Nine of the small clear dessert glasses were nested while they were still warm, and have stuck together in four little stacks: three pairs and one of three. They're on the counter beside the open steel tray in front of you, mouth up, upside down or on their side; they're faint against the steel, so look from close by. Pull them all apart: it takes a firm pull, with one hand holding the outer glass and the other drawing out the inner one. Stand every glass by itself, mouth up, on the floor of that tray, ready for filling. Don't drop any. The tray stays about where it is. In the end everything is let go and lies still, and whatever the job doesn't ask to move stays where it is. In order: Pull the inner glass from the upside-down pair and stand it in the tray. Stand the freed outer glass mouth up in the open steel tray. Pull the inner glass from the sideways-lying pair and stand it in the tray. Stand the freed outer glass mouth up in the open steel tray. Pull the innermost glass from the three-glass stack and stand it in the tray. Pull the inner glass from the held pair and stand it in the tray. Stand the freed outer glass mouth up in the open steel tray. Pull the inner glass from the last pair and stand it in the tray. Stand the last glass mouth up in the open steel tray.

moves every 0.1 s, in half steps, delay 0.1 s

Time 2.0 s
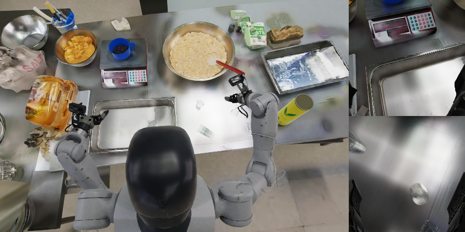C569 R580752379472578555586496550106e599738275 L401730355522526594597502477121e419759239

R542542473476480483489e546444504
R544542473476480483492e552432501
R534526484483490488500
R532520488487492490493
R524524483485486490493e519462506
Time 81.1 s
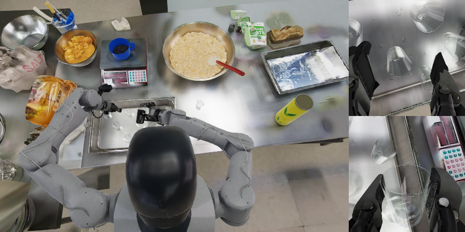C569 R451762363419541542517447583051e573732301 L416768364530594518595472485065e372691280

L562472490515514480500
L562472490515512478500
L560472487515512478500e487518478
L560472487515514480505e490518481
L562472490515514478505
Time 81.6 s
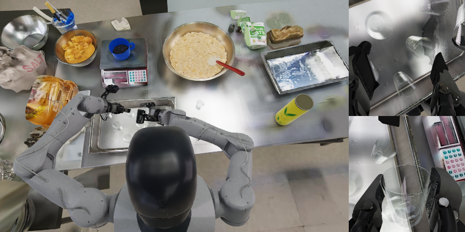C569 R451762363419541542517447583051e573732301 L431761362548584525586459470066e369693275

L562472490515512478500
L560472489515512480500
L562480492512512481500
L555490495510510483500
L539496495507506489500
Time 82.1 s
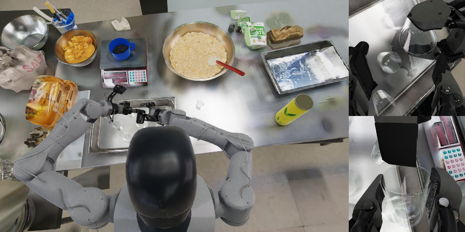C569 R451762363419541542517447583051e573732301 L447754361567569529573449454070e368696274

L528508501
L526516505
L521518507
L515516506
L513514506
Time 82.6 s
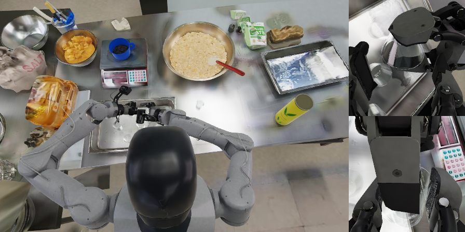C569 R451762363419541542517447583051e573732301 L453757362568567530571448453070e370698276

L512512503e507516507
L510512503
L512510503
L512508503
L508504503
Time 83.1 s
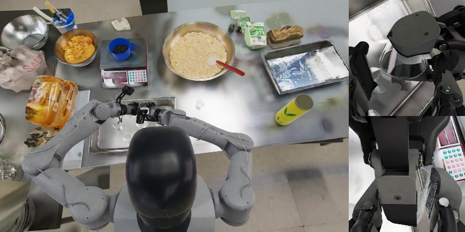C569 R451762363419541542517447583051e573732301 L456760362568567529571448453070e371700278

L502502502500502500460
L500502500500500500460
L500502500500500502460
L502500498498500500460
L502500498498500500460
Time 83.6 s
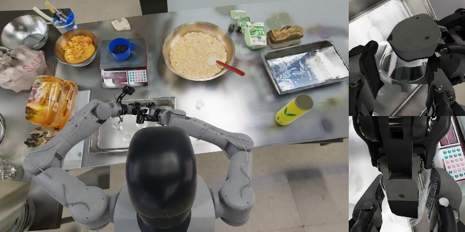C569 R451762363419541542517447583051e573732301 L456760363568567530571448453052e372701278

L502500498500502500460
hold
hold
hold
hold
R500500500500498500532
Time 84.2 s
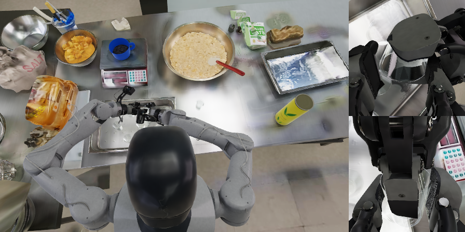C569 R451762363419541542517447583051e573732301 L456760363568567529571448453052e372701278

R500500500500498500532
R500500500500500500527
R500500502500500500508
hold
hold
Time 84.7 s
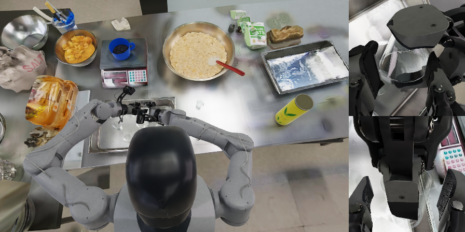C569 R451762363419541542516447583081e574732301 L456760363569567529571448453052e371700278

hold
R522486489 L477492489497496506490
R545476475 L453486476493494509490
R562474475 L441490470490492513490
R563478478 L439500468488488519490
R567492492491508493500 L442506465488488519490
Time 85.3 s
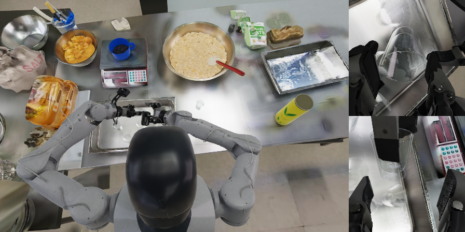C569 R459758359419541542516447583081e581730299 L447760358561574527578451460052e368697273

R572502507484512484500 L442508466488490519490
R568506519482514480500 L442508466487490521490
R565504526482514480500 L442506466487488521490
R565506526482514482500 L442506465488488519490
R567506529482514482500e508488501 L442508465488490519490
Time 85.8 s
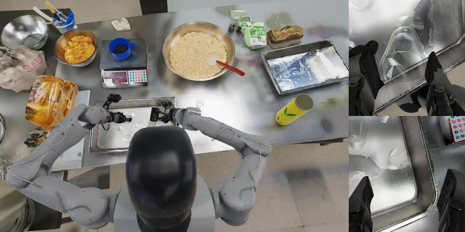C569 R476760360431559541517458589081e589725297 L431762348543587523589462474052e364694266

R567510527480514479500e504490502 L442508466488490519490e491500477
R565510526480516481500 L442508466487488521490e493502479
R563508526482514482500 L442510465486488518490
R565508528482514480500 L444510463486488518490
R565508528482516480500 L440508466487488521490
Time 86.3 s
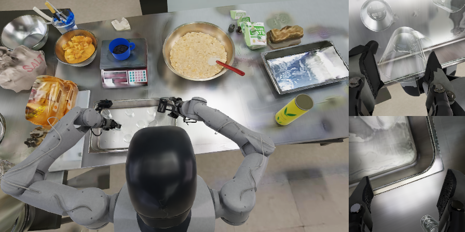C569 R493764366449578536522472593081e589721299 L416765339525596514597477488052e363692261

R561506526480514481500 L442508465488490519490
R562508524480514481500 L442510466486488518490
R563508526482514480500 L442512465485488520490
R562508524480514479500 L447524471488490519490
R560510524480514481500 L453538474490490517490
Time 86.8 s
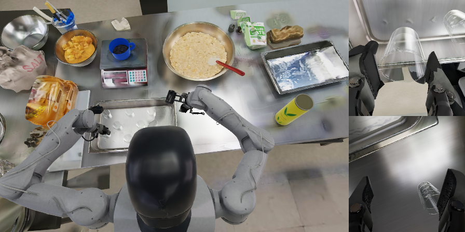C569 R510766372469591526530484594081e587716303 L401769330506600503600494500052e362691258

R560512524480514481500 L472554482493494509490
R562514522480514479500e477458525 L490566487
R562512524480512479500e474452527 L495572493
R567508527481512477500 L499572494
R564508524480514479500 L500556496
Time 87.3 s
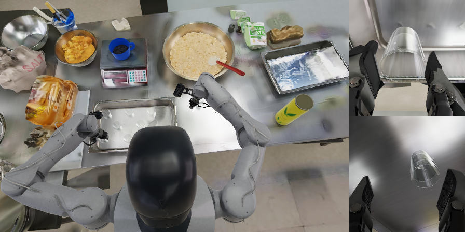C569 R527770377488599510540495592081e581708308 L395783327500600500600500503052e362694260

R556510521482514480500 L501538494
R532506514489510489500e467464518 L498520498
R513500508497502494500 L500508498500500500515
R506498503 L500502500500498500515
L500502500500498500513
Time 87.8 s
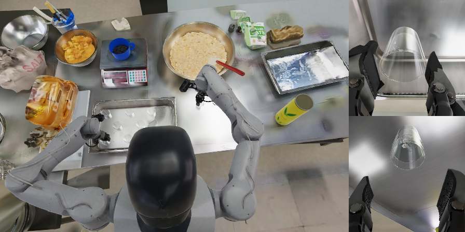C569 R536771381499600501546500589081e574702312 L395790327500600500600500504062e363696261

hold
hold
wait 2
L500480498
L500464500
L500460504
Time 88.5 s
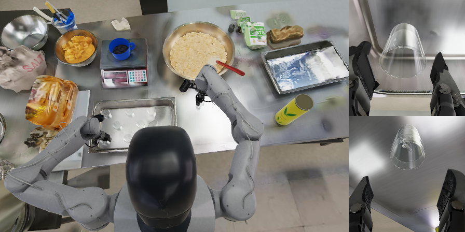C569 R536771381499600500546500589081e574701313 L395787326500600499600500504065e363695261

Re500474502 L500468504
Re500466504 L500474504
R507496505 L498478504
R501498504 L498480504
L498480502
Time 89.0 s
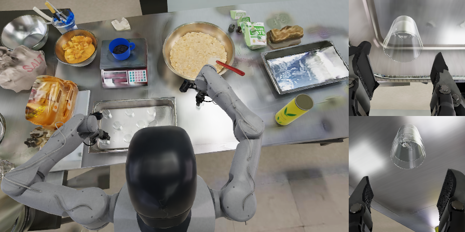C569 R536771380500600500546500589081e574698313 L395782326500600499600500504065e362694259

Re498476502 L500480502
Re498470502 L500482504
R508496503 L498486504
R502498502 L498492502
L498496502
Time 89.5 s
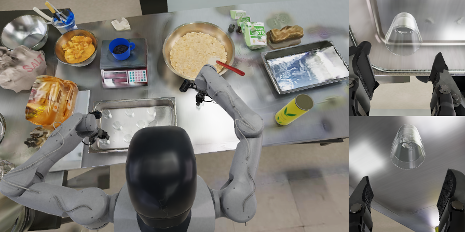C569 R536771380500600500546500589081e573695313 L395778326500600499600500504065e362693259

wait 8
R502528500
R502556502
R504572497
R502574496
R500554496
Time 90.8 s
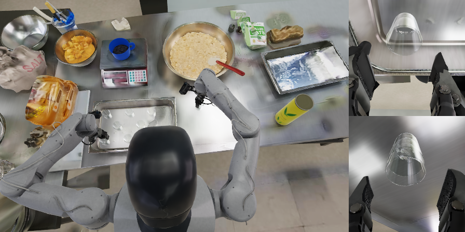C569 R536781381499600501546500589081e571698314 L395778326500600499600500504065e362693258

R500534496
R500514498500500500460
R502504498500500500460e498492502
R502502500500500500460e498492502
R506498503500500498460
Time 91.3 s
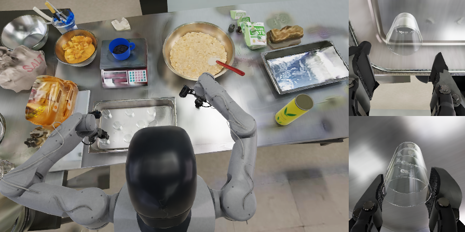C569 R536788381499600500546500589050e570701314 L395778326500600499600500504065e362693258

R500498502500500500460
R500498500500500500460
R500468500500502504490 L505496505506506499500
R500438500499502508490 L509494509512512500500
R501420506501504510490 L513492510514512500500
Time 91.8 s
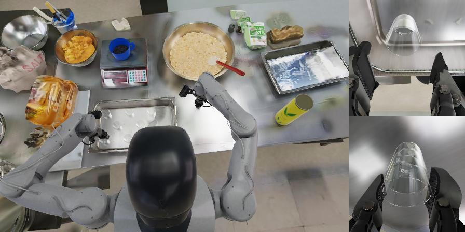C569 R536783380497600499547502588050e571699314 L396777328500600504600500500065e361692257

R501448506501502506490 L510496503508508499500
R478464499501502508490 L511494505512510500500
R453466490498504514490 L515492512518516498500
R437466490498504516490e494478503 L519490512520520499500
R437476490498506516490e490480503 L517490512520518499500
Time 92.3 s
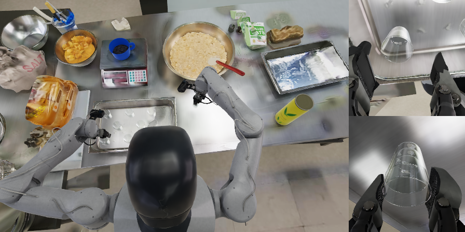C569 R527772379486599498550509586050e573695313 L399774331502598518599500487065e360691253

R437484488499504512490 L519490510520518499500
R435486486499502512490 L519492510520518499500
R431486487498502514490 L519492510520520499505
R429488487498502514490 L519492510520520499505
R431490485498504514490 L519492508520518499505
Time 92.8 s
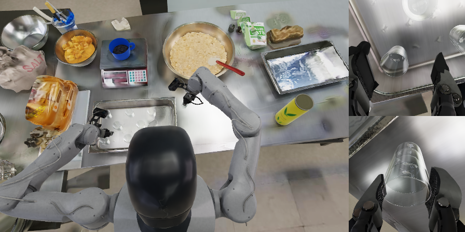C569 R511769376475597497552515584050e570693314 L404771336509592537595503470069e360689247

R430490483498504514490 L519492508520518499500
R429488485498502514490 L517494508520518499500
R429488485498502514490 L517494508520518499500
R429490485498502514490 L519494508518518498500
R430490483496502514490 L519492508518518498500
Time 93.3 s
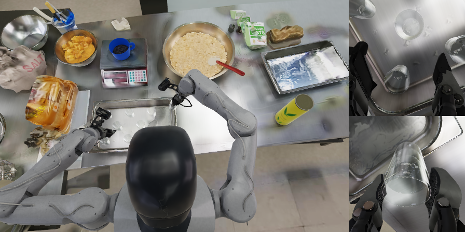C569 R496767373465594497553522582050e566694315 L408767339516584552590509456072e359688242

R430488483496502514490 L517492510520518499500
R429488485498504514490 L517494508520518499500
R431488485498504514490 L519494508518520498500
R430488483498502514490 L519494508518520498500
R430488483498502514490 L515494512520518499505
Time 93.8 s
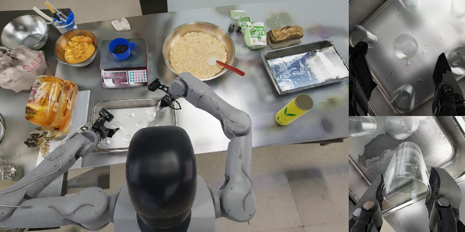C569 R479765369454589497553530580050e561696316 L414764343528572563580518443072e359687239

R430488483498504514490 L515494510520516499505
R430490483496504514490 L515494510520516499505
R430488483496502514490e474526501 L517494510518518498500
R429488485498502514490e472526499 L515496510518518498500
R428488483496504516490 L517494510520518499500
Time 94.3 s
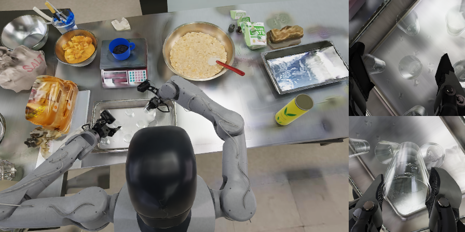C569 R462762365444583497551537577050e555700316 L418760347540558571570530436078e359688239

R430488483496504516490 L517496510520518499500
R432488483498504514490 L519496510518520498500
R437490484499502512490 L517496510516518498500
R445490485499502512490 L513496510514514498500
R455490490499502510490 L509500505512510500500
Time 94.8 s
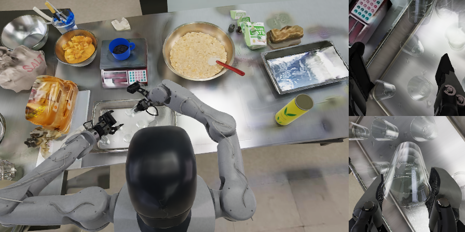C569 R444760362434575498549545575050e547703316 L423756350554543573559543431078e359689242

R475494493 L506504501506506499500
R478494495498500504490 L506504501504506499500
R478494497497502506490 L506502503506506499500
R476492495499502506490 L506502503504506500500
R481494494 L506502501504504500500
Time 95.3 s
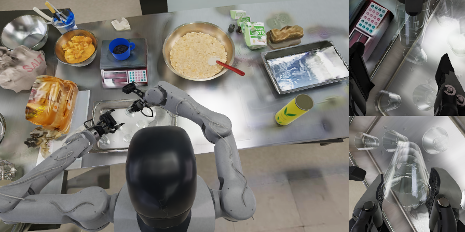C569 R439759361432573498548547574050e544704315 L424756351558538572555547431078e359690244

R483494494500500504490 L506498501504504499500
R482494496e490514497 L506500501504504499500
R482494498500500504490 L504504500504504499500
R482494496497502506490 L506504501502504498500
R490496497 L502504500
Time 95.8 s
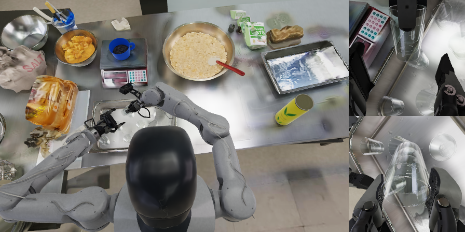C569 R435759360430571498548549573050e542706314 L425755352561535572553550431078e359691245

R496498500 L502504498
L502504498
R498496500
R498496500
R498496500
R500496502
R500496502
hold
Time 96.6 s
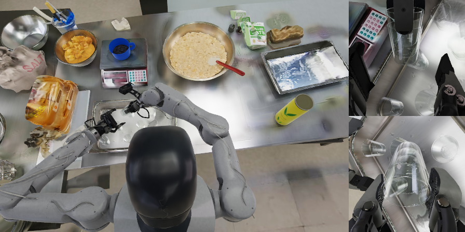C569 R434758359429571498548549573050e541707314 L426755352561535571553549431078e360692247

hold
L512506514
L527510528
L534514533
L532512534
L530512536
L530512538
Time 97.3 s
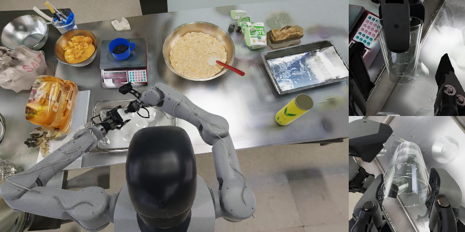C569 R434758359429570498547549573050e541707314 L433759359561535571552549431078e361696255

L525510529
L517506522
L506502513502500500460
L501498506502500500460
L500498502500500500460
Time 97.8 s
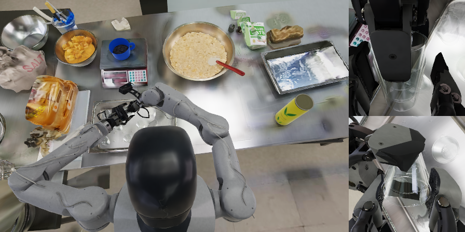C569 R434758359429571498547550573050e541707314 L436761364561534571553550431059e363699260

L502498498500500500460
L502498498500500500460
L502498498500500500460
R506494501
R512488500
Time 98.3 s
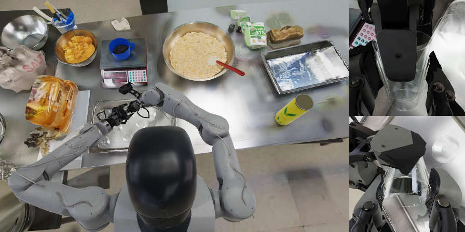C569 R434758359429570498547550573050e542707314 L436761364561534572553550431051e363699260

R516482502
R518480504
R520478504 L492506501
R520476504 L488508502
R521472507 L483512504
